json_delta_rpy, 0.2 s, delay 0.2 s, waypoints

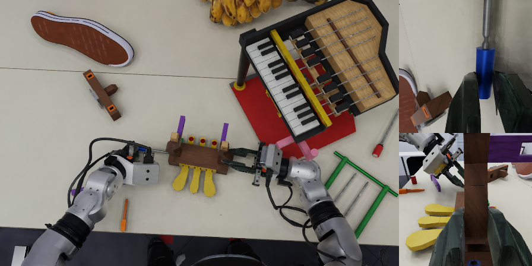R 310 -28 74, 22 98 1, 98 -22 0, 18. L 348 186 21, 63 -28 -73, -72 13 -68, 14. Camera 87 38 933, 31 0 -95, -2 -100 0

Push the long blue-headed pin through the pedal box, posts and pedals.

{"right": {"position": {"x": -1.0, "y": 0.2, "z": -1.9}, "rotation": {"roll": -0.2, "pitch": -0.1, "yaw": 0.3}, "grip": 0.00}, "left": {"position": {"x": -7.1, "y": -40.7, "z": 0.7}, "rotation": {"roll": -0.7, "pitch": -0.6, "yaw": -2.1}, "grip": 0.00}}
